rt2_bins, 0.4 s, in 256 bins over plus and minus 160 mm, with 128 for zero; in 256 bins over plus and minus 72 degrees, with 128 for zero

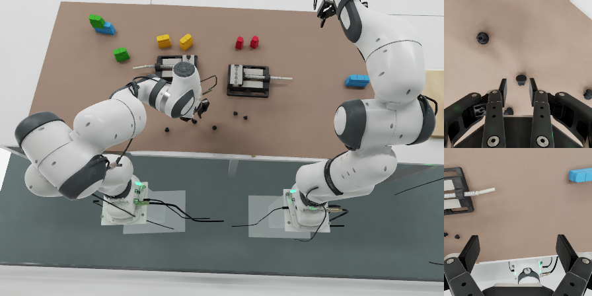R 527 -405 353, -8 -1 -100, -12 -99 2, 88. L 288 96 56, -4 -3 -100, -55 84 0, 34. Camera -206 -27 1177, 31 0 -95, 4 -100 1

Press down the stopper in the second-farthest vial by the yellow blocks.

0 128 128 128 128 128 128 1 125 126 128 147 100 126 158
